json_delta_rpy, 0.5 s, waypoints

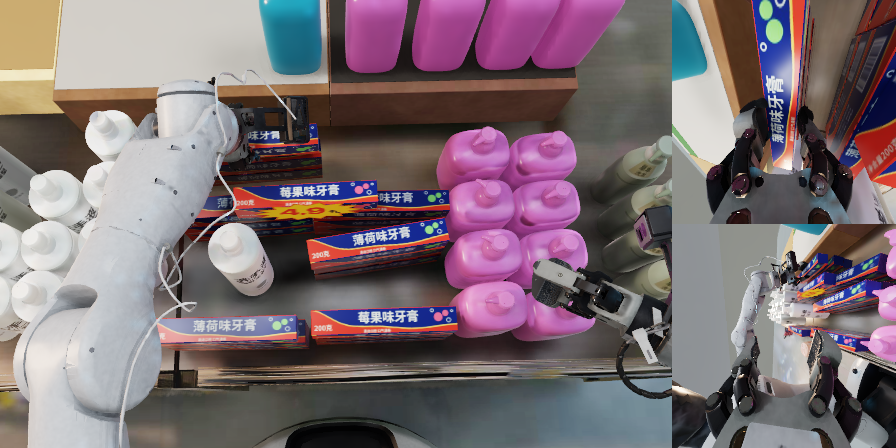R 380 -239 371, 53 82 -22, 5 -28 -96, 70. L 648 139 162, 30 -20 -93, -95 -4 -30, 37. Camera 242 12 1127, 26 -1 -97, -3 -100 0

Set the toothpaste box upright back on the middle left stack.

{"right": {"position": {"x": -1.6, "y": -1.4, "z": -3.7}, "rotation": {"roll": -0.1, "pitch": 0.6, "yaw": -0.2}, "grip": 0.60}, "left": {"position": {"x": 1.4, "y": 0.8, "z": -0.5}, "rotation": {"roll": 0.1, "pitch": -0.2, "yaw": 0.0}, "grip": 0.15}}
